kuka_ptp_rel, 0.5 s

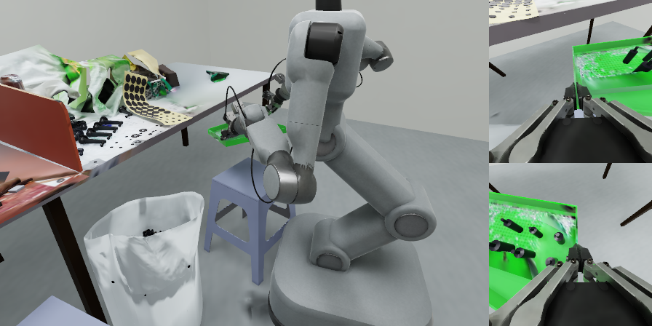R joints -120 43 47 139 78 -25 51, 283 -362 -61, 54 -19 -82, -34 -94 0, 3. L joints 60 -68 23 -117 -31 41 -26, 391 -101 -67, 63 -49 -61, -60 -80 3, 3. Camera -79 984 472, 28 -83 -49, -95 -32 0

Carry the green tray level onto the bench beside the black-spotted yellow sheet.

R: PTP_REL {A1 -7.16, A2 -5.11, A3 32.25, A4 1.07, A5 20.51, A6 -15.52, A7 -6.58}
R: GRIP(0.0)
L: PTP_REL {A1 -18.05, A2 -7.30, A3 11.40, A4 -6.31, A5 -31.44, A6 0.15, A7 -38.20}
L: GRIP(0.0)
